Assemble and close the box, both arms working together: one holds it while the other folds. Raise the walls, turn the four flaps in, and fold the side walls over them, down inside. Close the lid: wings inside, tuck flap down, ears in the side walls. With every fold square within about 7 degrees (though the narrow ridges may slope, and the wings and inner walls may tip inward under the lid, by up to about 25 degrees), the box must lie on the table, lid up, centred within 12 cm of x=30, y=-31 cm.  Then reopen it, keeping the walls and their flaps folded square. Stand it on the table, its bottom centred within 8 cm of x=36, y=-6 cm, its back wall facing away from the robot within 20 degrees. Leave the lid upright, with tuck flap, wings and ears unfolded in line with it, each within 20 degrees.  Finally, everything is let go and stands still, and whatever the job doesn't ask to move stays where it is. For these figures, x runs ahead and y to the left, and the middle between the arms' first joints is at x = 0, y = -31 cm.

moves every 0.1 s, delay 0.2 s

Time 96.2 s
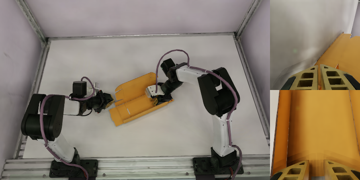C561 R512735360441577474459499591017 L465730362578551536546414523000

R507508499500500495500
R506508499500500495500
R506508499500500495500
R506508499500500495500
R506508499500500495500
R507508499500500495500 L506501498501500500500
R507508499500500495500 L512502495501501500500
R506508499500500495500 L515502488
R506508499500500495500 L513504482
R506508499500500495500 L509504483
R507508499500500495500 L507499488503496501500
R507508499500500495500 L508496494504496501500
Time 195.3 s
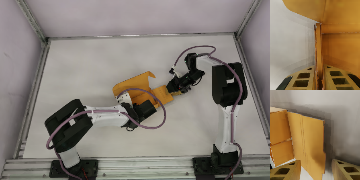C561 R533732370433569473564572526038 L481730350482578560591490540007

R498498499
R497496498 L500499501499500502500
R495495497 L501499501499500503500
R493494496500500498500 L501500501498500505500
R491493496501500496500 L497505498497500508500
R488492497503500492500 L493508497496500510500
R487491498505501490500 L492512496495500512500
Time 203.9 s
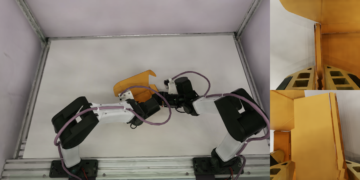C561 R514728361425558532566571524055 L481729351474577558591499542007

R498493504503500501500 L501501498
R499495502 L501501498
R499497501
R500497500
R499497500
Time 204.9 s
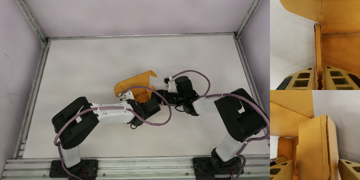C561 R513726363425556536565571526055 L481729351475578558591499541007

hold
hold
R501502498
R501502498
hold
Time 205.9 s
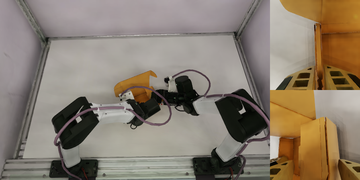C561 R513725363425556536565571526055 L481729351475578557591499541007

R496501500503497495500
R496505501505498490495 L499500500500500500516
R499509502507499485495 L500500501500500500516
R503513501509500480494 L500499501504500492510
R507515502510502476494 L501497501507501485500
R509514503511502473494 L503495502510501478500
R510513504511503472494 L511487507512501472500
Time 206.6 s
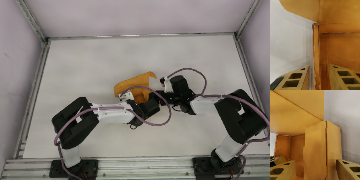C561 R511726363430562536572561534048 L480730350476578558591498541022

R512512505511503471494 L516484510514501469500
R515511506512504470494 L518484512514501468500
R516511506512504470494 L517484512511501475500
R517511506512504470494 L517484513509500481500
R519511506510504473494 L515484513507500486500
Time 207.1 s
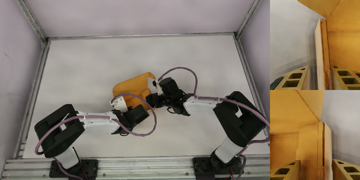C561 R510728363450574545585532541037 L479731348494575566589474538022

R520512506508505476494 L510486510505500490500
R519513505505505482494 L507489508504500492500
R516514504503504487494 L506489507503500492500
R512514502501503491494 L505490506503500493500
R510514501500503492494 L504492504502500495500
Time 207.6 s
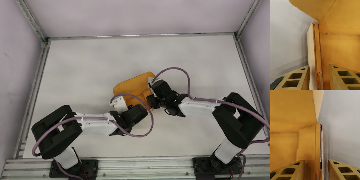C561 R513727364467577555590508543027 L482729350501572569586464536022

R509514500499502493494 L503496502
R508514500499502494494
R507513500499502495500
R505510499499501496500
R503505499
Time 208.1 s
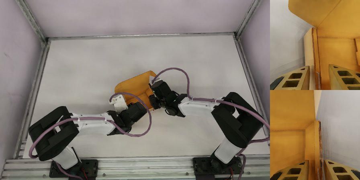C561 R515729365472578556591503541017 L483727351505571571584459535022

R501502499
hold
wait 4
R501501500500499500495
R502501501500499500495
R502501501500499500495
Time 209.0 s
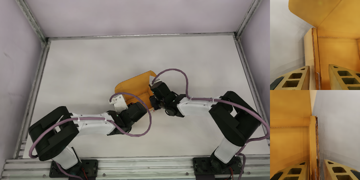C561 R516731365474579556591501541015 L483727351505571571584459535022

R502501501500499500495
hold
hold
hold
hold
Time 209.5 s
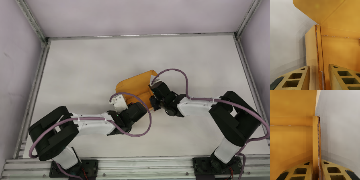C561 R516731365474579556591499542007 L483727351505571571584459535022

R500501500499500501508
hold
hold
hold
L498495494
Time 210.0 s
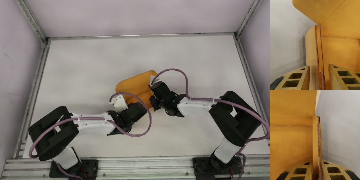C561 R516731365474579556591499542007 L483727351505571571584459535022

L498489487
L498482481
L499478479
L490479485502499495495
L480481493504498490495
L473483499506498485492
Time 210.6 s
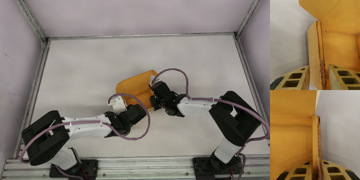C561 R516731365474579556591500542007 L483723346507572569584458535021

L475483502506499482493
L486486506504504480493
L495487507502509480500
L499490507500512480500
L502491506499515480500
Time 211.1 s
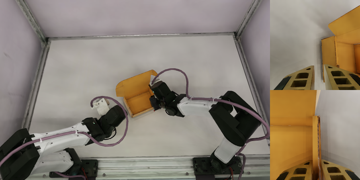C561 R516731365474579556591500542007 L470719344513568573576446537009

L504490505500516479495
L505490504500518479495
L509489508500521479500
L512487513500523479500
L514486517500526479500
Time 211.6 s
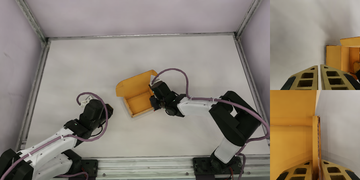C561 R516731365474579556591500542007 L461720347530567568565433537000

L515487518500528480500
L516481521502528479500
L516473525506528478500
L519474530507526480500
L521478530507524483500
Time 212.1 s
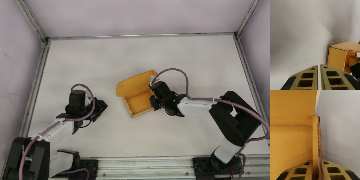C561 R516731365474579556591500542007 L457724352555565552554425537000

L522481528507521487500
L518483523507517489500
L514485517506513491500
L514489511504509493500
L515491508503507495500
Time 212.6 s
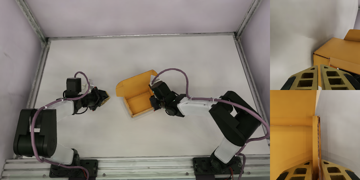C561 R516731365474579556591500542007 L460721362572556541549417527000

L516492508503506495500
L516491511503505496500
L518491511503505496500
L519490512504504496500
L517490512504504496500
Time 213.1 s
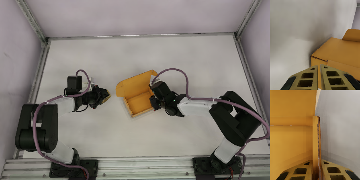C561 R516731365474579556591500542007 L462721364575554538548416525000

L513491512504503496500
L511491512504502496500
L510491510504502497500
L510491510504503497500
L509492509504503497500
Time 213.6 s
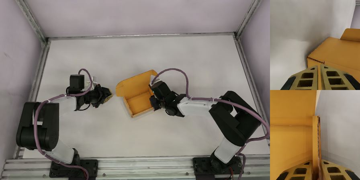C561 R516731365474579556591500542007 L464720365576553537547415524000

L509492509504503497500
L508493507503503497500
L506494504502502497500
L504496501501502498500
L503498499
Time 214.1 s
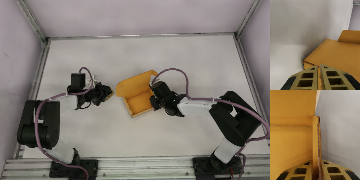C561 R516731365474579556591500542007 L465719367577552538547414522000

L502499499
hold
hold
hold
hold
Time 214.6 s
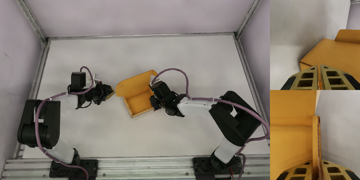C561 R516731365474579556591500542007 L466718367578550537546413520000

L506500493
L512500487
L512500483501496502500
L507501481504490503500
L502498483508484505500
L500495488511480505500
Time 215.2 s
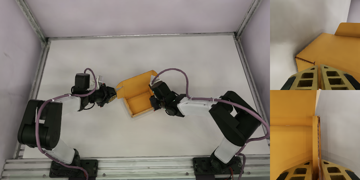C561 R516731365474579556591500542007 L471719364580550534545413520000

L502494493513477505500
L504494497514475505500
L506494503514473505500
L506492509515471504500
L504490517515472503500
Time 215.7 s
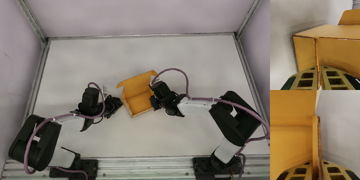C561 R516731365474579556591500542007 L477721353573551546548415520000

L501489521513474502500
L496493524510478502500
L496494524507482501500
L495490523507486500500
L494489518506489499500
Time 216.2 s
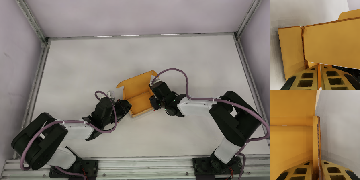C561 R516731365474579556591500542007 L486721353560550563549415520000

L486490507505490503500
L482490500504489506500
L479490496504489508500
L480491498504490507500
L477498498502490508500
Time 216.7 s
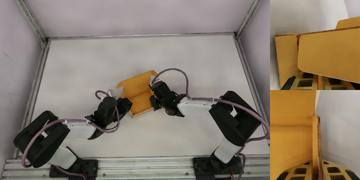C561 R516731365474579556591500542007 L486719355555549568549415520000

L476504496501490509500
L477502495501491509500
L477500494502491508500
L476502494501491509500
L476503494501491509500
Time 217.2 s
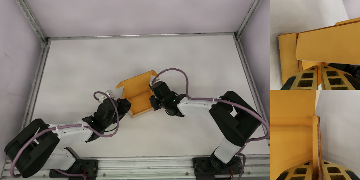C561 R516731365474579556591500542007 L484717353551550570552417521000

L477505495501491508500
L479505498501492507500
L480505499501492506500
L482505500501493505500
L483503501502493504500
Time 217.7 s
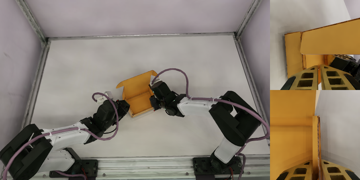C561 R516731365474579556591500542007 L482716351547553571556420523000

L484502501502493503500
L486501501502494503500
L490501501501496502500
L494501501501497502500
L497502500
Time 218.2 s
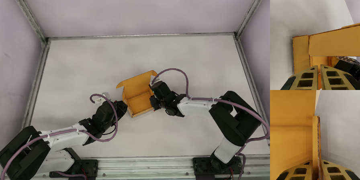C561 R516731365474579556591500542007 L479717351542553573557421524000

L498501500
hold
hold
hold
L497501508500505493500
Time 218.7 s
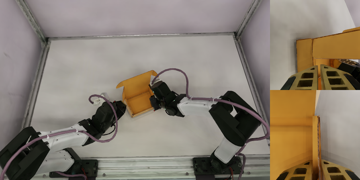C561 R516731365474579556591500542007 L477717351539553575557422525000

L492503516500508487500
L494501515500509487500
L512497512503510489500
L529491507505511490500
L527492506506509492500
L525490506505507493500
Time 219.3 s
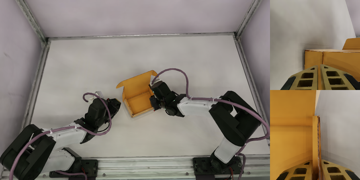C561 R516731365474579556591500542007 L472720355543552574551418528000

L524486508505506494500
L523487508504505494500
L521487509504504495500
L519487510504503495500
L519487511504502495500
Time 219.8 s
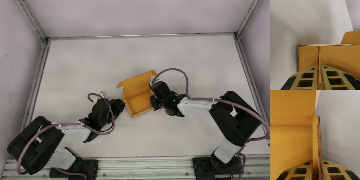C561 R516731365474579556591500542007 L477722355548550572550417524000

L520487511503502495500
L519487512503502495500
L515488511504501496500
L511490510503501496500
L509491508503501497500
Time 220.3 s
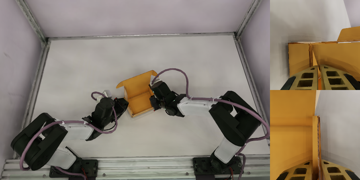C561 R516731365474579556591500542007 L481721356550549571549416523000

L509490509503501497500
L509490509504501497500
L509490509503501497500
L507491507503501497500
L505493504502501498500
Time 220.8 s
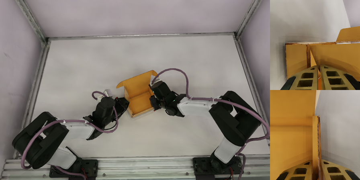C561 R516731365474579556591500542007 L482720357551549571549416523000

L503496502
hold
hold
hold
hold
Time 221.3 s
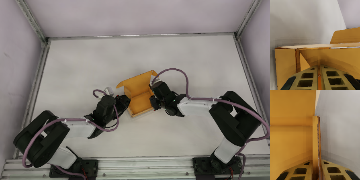C561 R516731365474579556591500542007 L483718359552546572547414520000

hold
L496500497500500500500
L493499494
L494499494
L492499492
L490500490
L487501489
L485502489
L484503489
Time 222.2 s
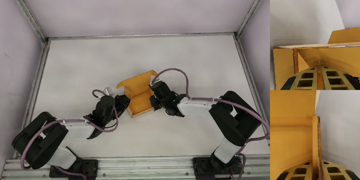C561 R516731365474579556591500542007 L483717358552544573546413519000

L486505489
L489508490498500503500
L491509490497500503500
L492510491497500503500
L492509491497500503500
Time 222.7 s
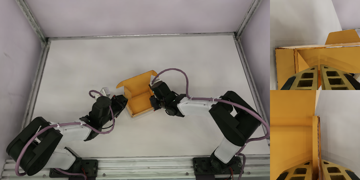C561 R516731365474579556591500542007 L481714358553542574544412518000

L492509491498500503500
L494507493498500503500
L496505496
L498502499
hold
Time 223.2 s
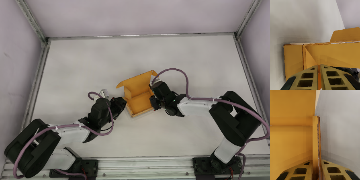C561 R516731365474579556591500542007 L479716355552545573546414520000

hold
hold
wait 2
L503498498500496506508
L506497495500493512508
L509495494501489518510
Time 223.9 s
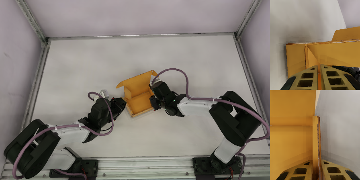C561 R516731365474579556591500542007 L479717355551546572548415521000

L510490498502487520505
L504491500502483522508
L499495500501481523506
L496502501501481523509
L493509504502481524506
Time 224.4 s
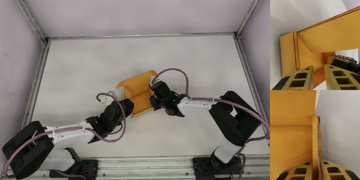C561 R516731365474579556591500542007 L485714351537553576562425522013

L492512505504482524509
L494509505505483523506
L497505505507485522509
L498502506508485521506
L497502505508486522509
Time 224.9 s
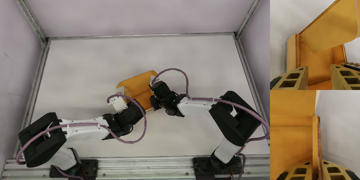C561 R516731365474579556591500542007 L487715352511558581576442531027

L497502504508486523506
L492502509506489518500
L487502512505492513500
L483501514504494509500
L485501515503496507500
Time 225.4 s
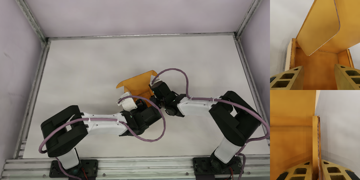C561 R516731365474579556591500542007 L490716354491553584582456536037

L487502514503496506500
L489503512503497505500
L490504507502498505500
L489504504502498505500
L489503502501498504500
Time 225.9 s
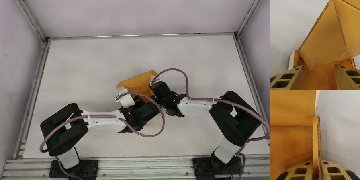C561 R516731365474579556591500542007 L486716358488551585582458537037

L489501500502498503500
L491499501502498502500
L493498501502498502500
L496495502503498501500
L496495502503498501500
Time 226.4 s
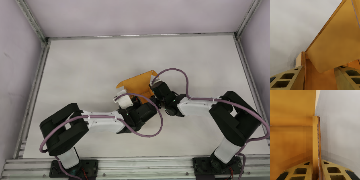C561 R516731365474579556591500542007 L484718358486551585584461538037

L496496502502498501500
L495496502502498501500
L495496502502498501500
L495497502502498501500
L496498501
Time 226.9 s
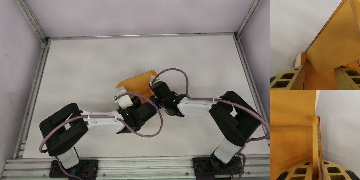C561 R516731365474579556591500542007 L484717358486551585584460537037

L498499500
hold
hold
hold
hold
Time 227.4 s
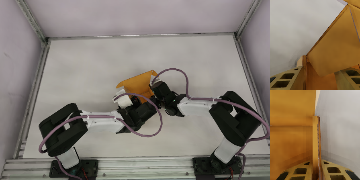C561 R516731365474579556591500542007 L483716358485549586584460538037

L499501499
L497501499
L496501498
L495500498
L497500499
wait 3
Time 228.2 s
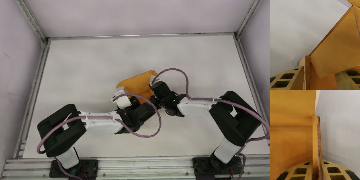C561 R516731365474579556591500542007 L482716358484549585584461538037

R500500500500500500520 L498501499
R500500500500500500520 L498500499
R500497501501500501512 L503499496
R498492502 L509498493500501501500
R502484497502501503500 L512501487
